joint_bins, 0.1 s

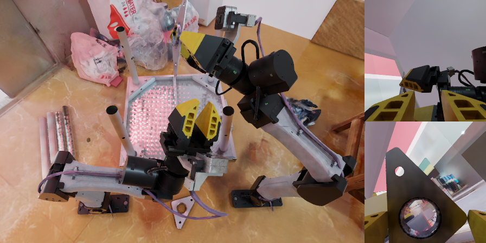R joints 47 76 94 19 -27 60, 183 -7 655, 16 83 54, 80 21 -55, 82. L joints -95 89 78 79 -33 101, 59 -40 605, 51 -36 78, 9 -88 -46, 27. Camera -145 4 900, 51 -2 -86, -4 -100 0

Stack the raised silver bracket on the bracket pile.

130 131 128 121 125 118 111 130 119 125 115 125 119 74
